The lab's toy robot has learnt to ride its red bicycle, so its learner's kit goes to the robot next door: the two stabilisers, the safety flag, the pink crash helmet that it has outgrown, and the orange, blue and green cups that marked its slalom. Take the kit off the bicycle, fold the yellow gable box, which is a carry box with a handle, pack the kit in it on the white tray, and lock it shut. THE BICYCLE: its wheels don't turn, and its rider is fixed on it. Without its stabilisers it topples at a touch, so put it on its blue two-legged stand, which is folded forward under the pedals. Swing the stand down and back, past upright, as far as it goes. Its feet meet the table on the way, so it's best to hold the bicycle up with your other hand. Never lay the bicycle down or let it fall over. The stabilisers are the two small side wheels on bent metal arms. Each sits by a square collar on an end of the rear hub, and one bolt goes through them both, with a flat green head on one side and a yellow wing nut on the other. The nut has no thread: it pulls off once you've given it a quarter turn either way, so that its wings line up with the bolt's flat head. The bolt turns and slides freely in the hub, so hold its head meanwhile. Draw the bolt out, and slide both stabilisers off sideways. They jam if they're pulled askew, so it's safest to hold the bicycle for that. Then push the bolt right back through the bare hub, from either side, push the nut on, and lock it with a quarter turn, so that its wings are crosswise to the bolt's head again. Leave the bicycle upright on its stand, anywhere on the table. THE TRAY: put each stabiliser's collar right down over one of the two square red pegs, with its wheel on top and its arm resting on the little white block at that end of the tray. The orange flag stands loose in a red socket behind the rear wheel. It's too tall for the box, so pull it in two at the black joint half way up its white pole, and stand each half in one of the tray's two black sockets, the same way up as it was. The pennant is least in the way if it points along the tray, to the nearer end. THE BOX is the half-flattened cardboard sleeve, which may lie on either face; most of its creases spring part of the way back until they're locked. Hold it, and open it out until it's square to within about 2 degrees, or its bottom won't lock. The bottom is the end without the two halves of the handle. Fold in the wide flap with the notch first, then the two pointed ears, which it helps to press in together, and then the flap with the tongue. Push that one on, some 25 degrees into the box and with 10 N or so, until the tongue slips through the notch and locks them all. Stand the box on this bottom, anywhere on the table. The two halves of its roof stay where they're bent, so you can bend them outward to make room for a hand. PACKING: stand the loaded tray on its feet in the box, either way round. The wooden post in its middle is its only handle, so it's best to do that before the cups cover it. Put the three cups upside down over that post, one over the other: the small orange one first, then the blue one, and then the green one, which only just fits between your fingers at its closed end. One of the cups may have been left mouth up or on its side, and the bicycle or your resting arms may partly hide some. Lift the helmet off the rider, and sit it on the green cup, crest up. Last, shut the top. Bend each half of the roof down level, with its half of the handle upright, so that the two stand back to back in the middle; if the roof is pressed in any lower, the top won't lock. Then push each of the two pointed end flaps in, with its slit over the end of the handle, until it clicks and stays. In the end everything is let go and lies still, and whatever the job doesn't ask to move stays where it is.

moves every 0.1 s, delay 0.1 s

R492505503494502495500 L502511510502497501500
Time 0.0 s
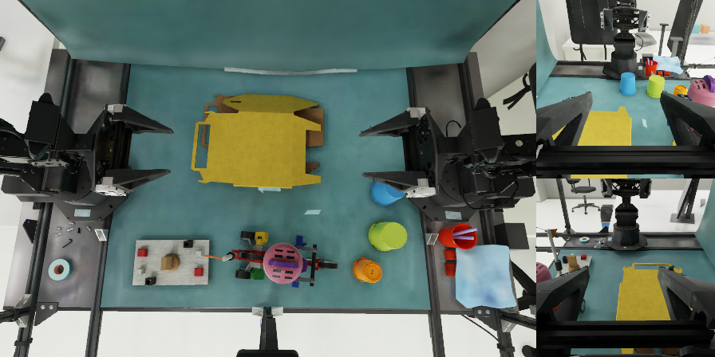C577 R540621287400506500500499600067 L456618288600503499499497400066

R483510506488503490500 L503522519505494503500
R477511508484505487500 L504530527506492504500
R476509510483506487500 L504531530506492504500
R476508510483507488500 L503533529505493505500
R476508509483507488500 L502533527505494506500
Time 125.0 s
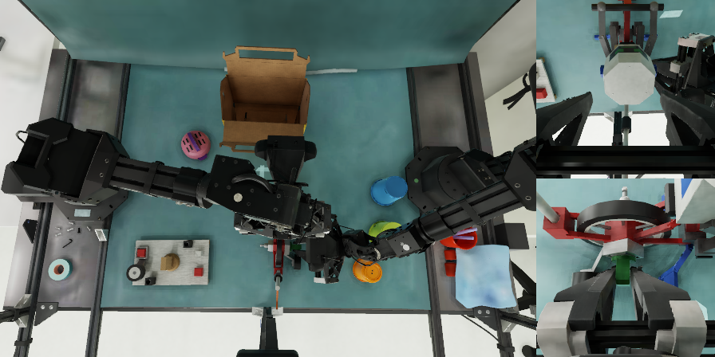C577 R515685246434575501502501600011 L504639259502600499600498494066

L499503500501533501500
L501503500500535500500
L501503500500535500500
L501502500500535500500
L501502501500534500500
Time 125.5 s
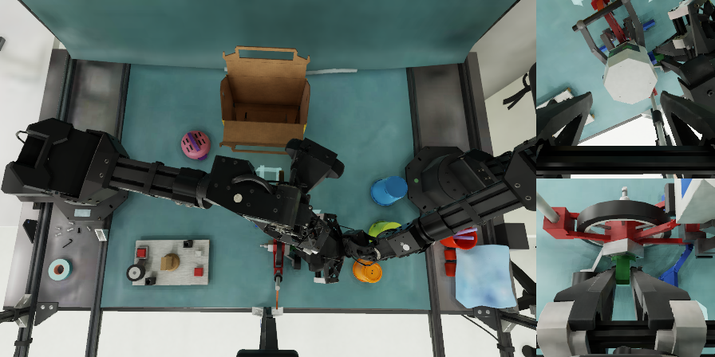C577 R515685246434575501502501600011 L504639259502600499581498441066

L501503500500534501500
L501503500500534501500
L502502500500535500500
L502503500500535500500
L503503500500535500500
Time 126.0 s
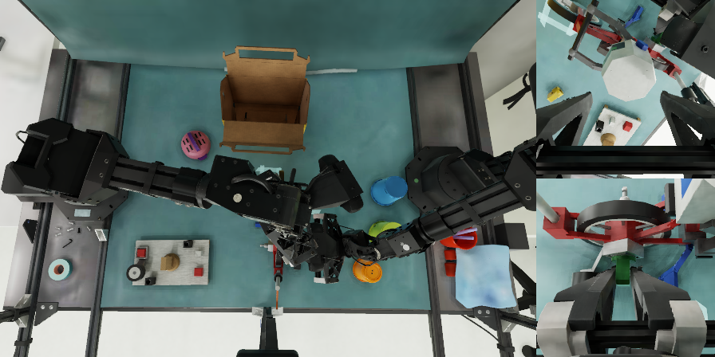C577 R515685246434575501502501600011 L503639260501600499537498407066

L503504500500534500500
L503504500500534500500
L503504499500522500500
L503504499500509500500
L503504499
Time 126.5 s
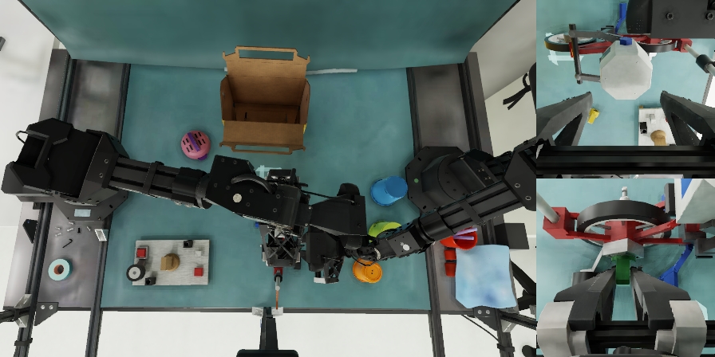C577 R515685246434575501502501600011 L503639260501600499497499400066

L503504499
L503504499
L503504499
L503504499
L502505499
L501504499
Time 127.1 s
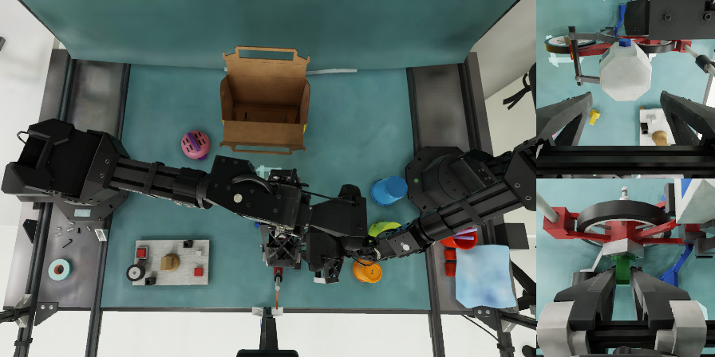C577 R515685246434575501502501600011 L503639260501600499497499400066

L500503500
L500503501
L500502501
hold
hold
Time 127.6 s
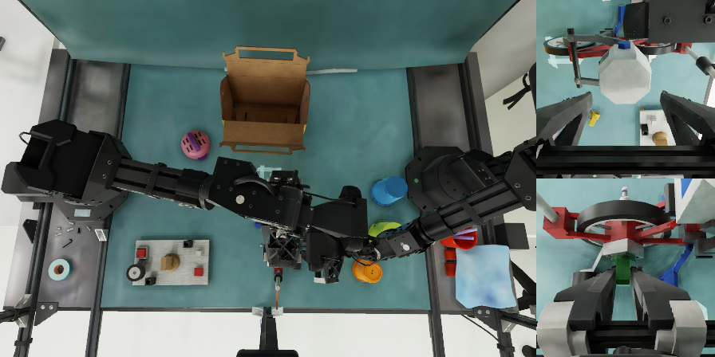C577 R515685246434575501502501600011 L504640259501600499496499400066

hold
L502501501
L504503501
L504512500
L502518501
L501517501
L499514501
L499511502
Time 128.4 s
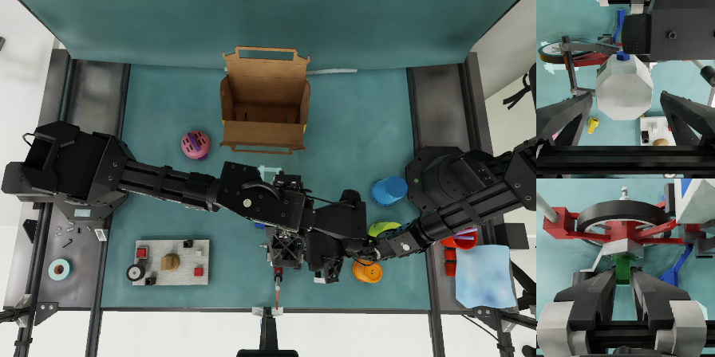C577 R515685246434575501502501600011 L505647259500600499496499400066

L498510502
L499506502
L499503502
L499501502
L498500502
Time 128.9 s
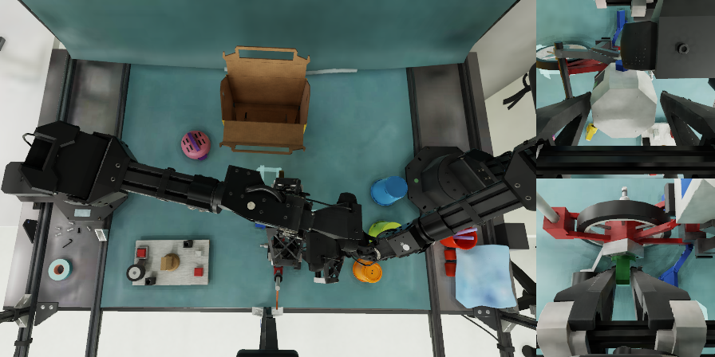C577 R515685246434575501502501600011 L505652259500600499496499400066

L499497502
L499494502
L499493502
L498493502
L499493502500500498460
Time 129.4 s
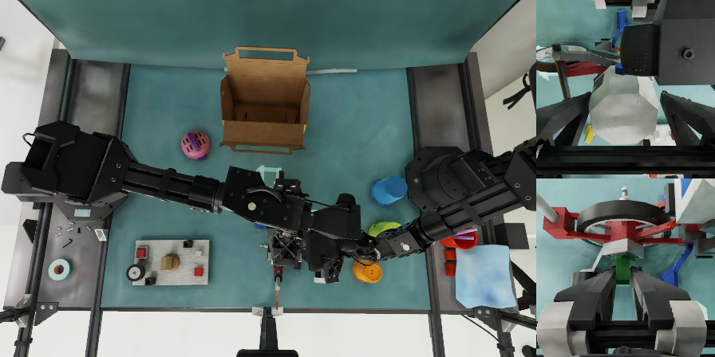C577 R515685246434575501502501600011 L505653259499600499496499400066

L499492501500500498460
L499492500500500498460
L499493500500500499460
L499493500500500499460
L499495500
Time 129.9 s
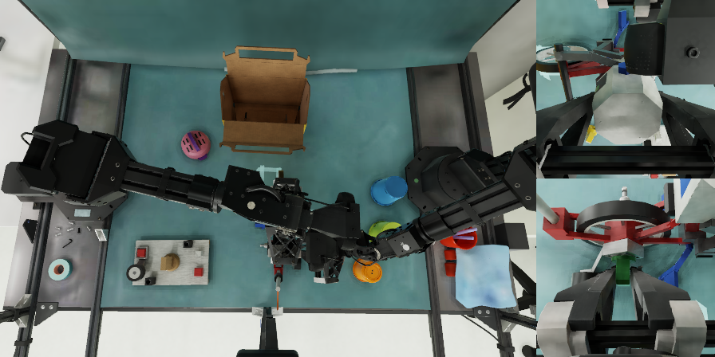C577 R515685247434575501502501600011 L505653260500600499496499400058

L499499500
hold
L499498499
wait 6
R509498497
R519497496500499501490
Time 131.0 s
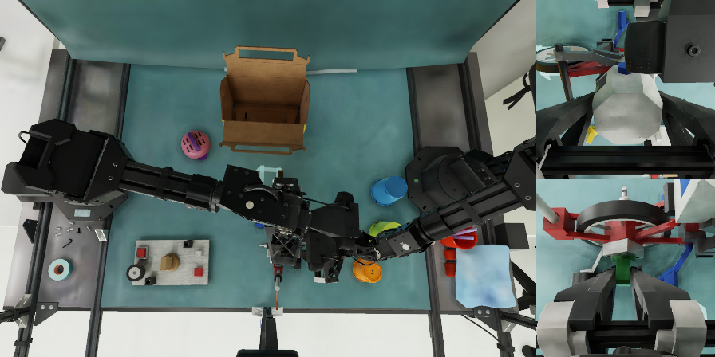C577 R515685247434575501503500600011 L505653260500600499496499400058

R527496495
R531495491 L499499498
R530494490499497501490 L498499496
R526494490499497501490 L499499497
R520494491499498502490
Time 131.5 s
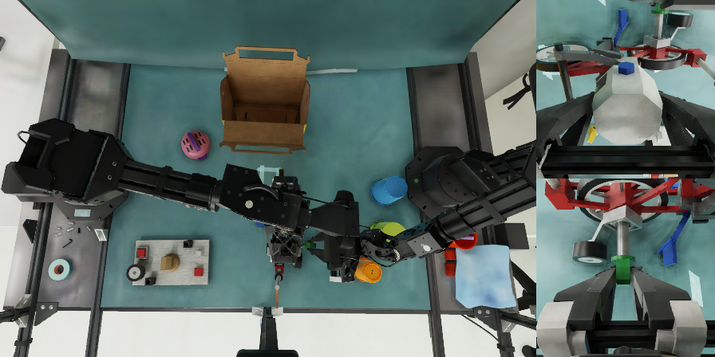C577 R527685247434575502503500600011 L504653260500600500497500400058

R511493492499498502490
R509493493499498502490
R508493493
R509492493499498502490
R509492492499498502490
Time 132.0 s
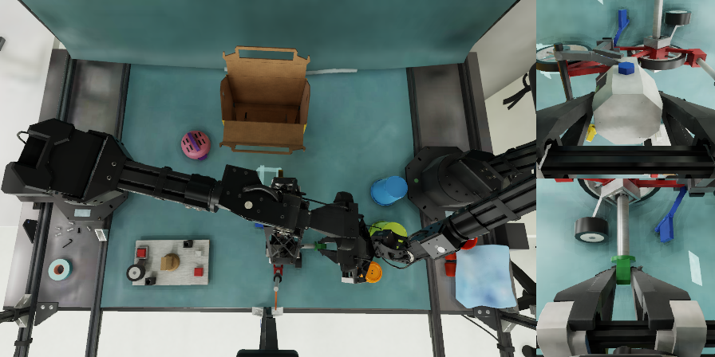C577 R531685247434575503503499600011 L504653260500600499496500400058

R508491492498498503490
R508491491498498503490
R506492491499498502490
R502491491499497502490
R500492491499497502490
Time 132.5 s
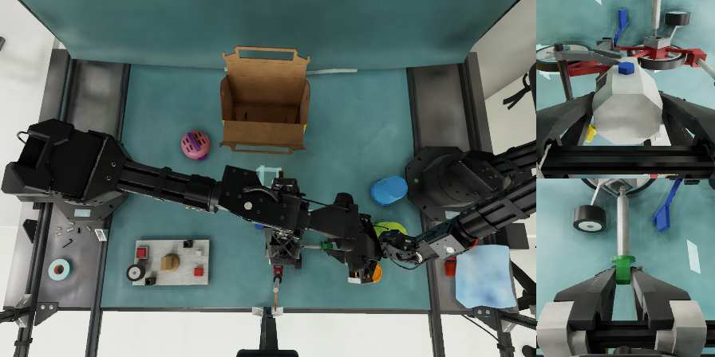C577 R535685247434575503504500600011 L504653259500600499496499400058

R499492492499497503490 L500501502
R499492491499497503490
R500493492499498502490
R500494493
R499495495
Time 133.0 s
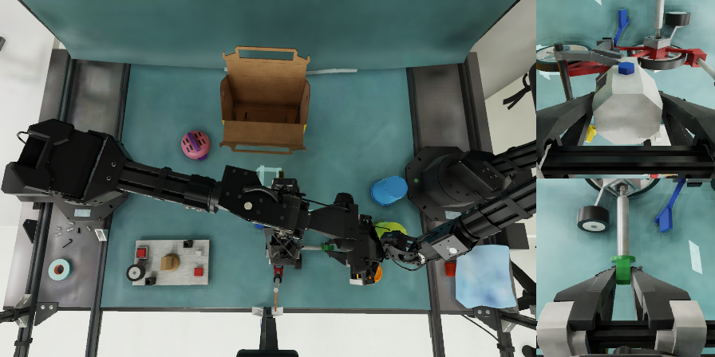C577 R535683245433574502503500600011 L504653259501600499496499400058

R498497497
R498498497
R498498498
R499498498
hold
hold
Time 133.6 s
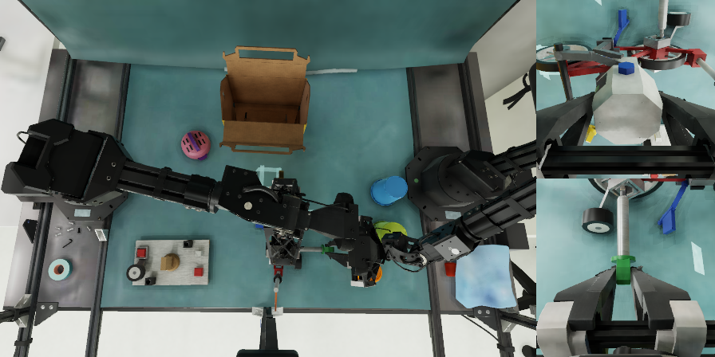C577 R535683245432574501502500600011 L504653259501600499496499400058

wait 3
R515484501502500502490 L500490500
R530468500504499504490 L500479500
R538464500503499503490 L501480500
R537470503 L502489499
R533476506 L502496499
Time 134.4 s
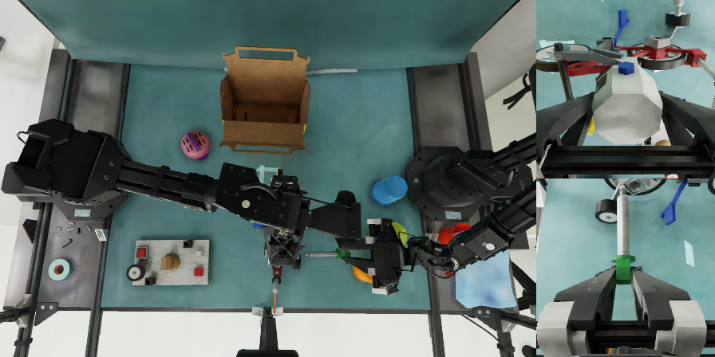C577 R544670243428570501500498600011 L504648260500600500496500400058

R532477506499502497490 L503497499
R532476504498501496490 L503497499
R531476504498501495490 L503498499
R519486502498501497490 L502500500500514500490
R508495500 L501501500500528500490
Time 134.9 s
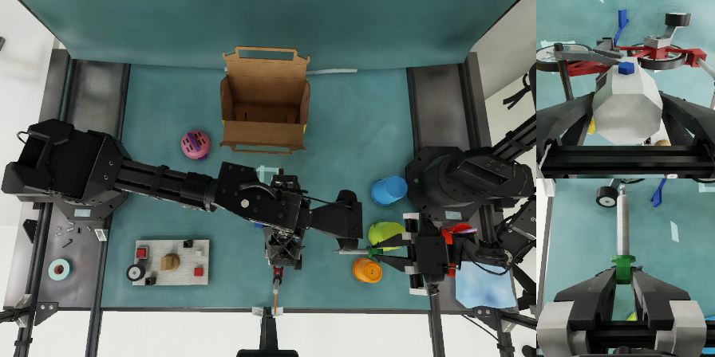C577 R557658244431573500501501600011 L504647260501600499491499400058

L501502500500535500490
L501503500500536501490
R499501499 L500503500500537501490
R499501499 L500502500500537500490
R499501498 L500504500500537501490
